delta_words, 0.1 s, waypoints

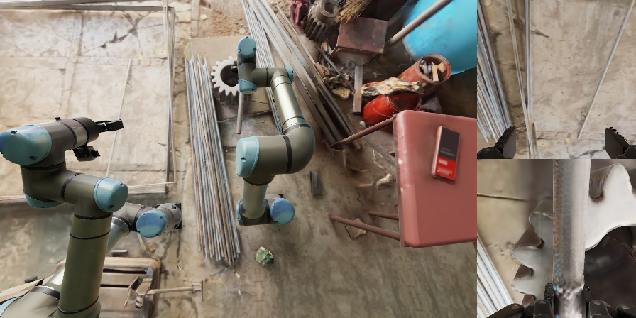R 70 930 624, 2 96 29, -100 0 7, 28. L -440 659 233, -7 88 48, -99 -2 -10, 88. Camera 1080, 4 99 16, 100 -5 0

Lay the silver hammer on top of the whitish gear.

R down 6 close 28
